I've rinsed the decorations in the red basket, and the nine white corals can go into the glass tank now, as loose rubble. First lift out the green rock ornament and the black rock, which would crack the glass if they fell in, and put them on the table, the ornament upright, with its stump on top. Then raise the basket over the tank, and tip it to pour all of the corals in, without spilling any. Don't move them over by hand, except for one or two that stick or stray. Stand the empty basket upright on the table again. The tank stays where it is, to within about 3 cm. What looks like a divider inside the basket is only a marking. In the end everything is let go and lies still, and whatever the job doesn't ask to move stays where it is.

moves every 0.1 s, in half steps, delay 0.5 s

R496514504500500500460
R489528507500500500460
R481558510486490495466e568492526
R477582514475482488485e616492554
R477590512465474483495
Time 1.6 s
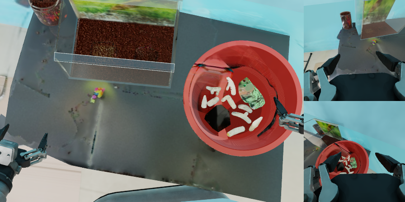C580 R581736298473559576594500534101e584697153 L419776281517561577598499479100e402679146

R477592510461470483500
R479576516469474483500
R479572514475480486500e668388653
R484560499483486491500
R490542501492496495500
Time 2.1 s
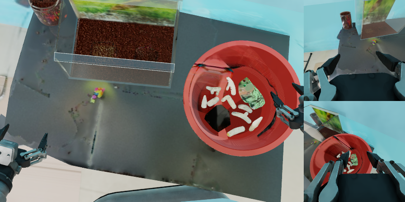C580 R578749300471570566591499542056e599695161 L419776281517561577598499479100e402679146

R492520503e512490523
R496504502e513484515
R504502498
R502504496
hold
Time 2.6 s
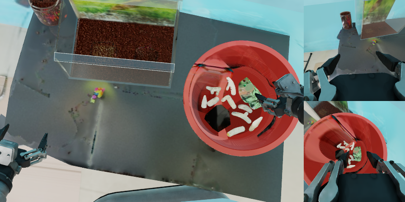C580 R572765304470585544582500557056e631681190 L419776281517561577598499479100e402679146

hold
R500520502500496500500
R498536506
R493566513500490500500e521492560
R488586519500484500500e521498580
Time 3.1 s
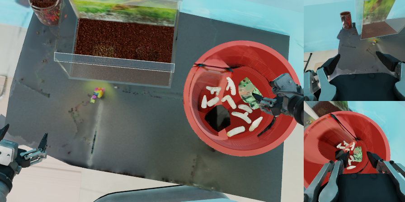C580 R571767304470585544583500556056e633681193 L419776281517561577598499479100e402679146

R497588514496490498500
R493574513
R491550513
R493532507e498512520
R498514506e505498516
R502506502
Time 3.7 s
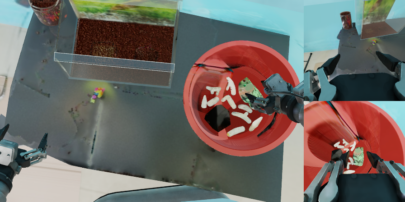C580 R569780307466584541578500563056e636681203 L419776281517561577598499479100e402679146

hold
hold
hold
hold
hold
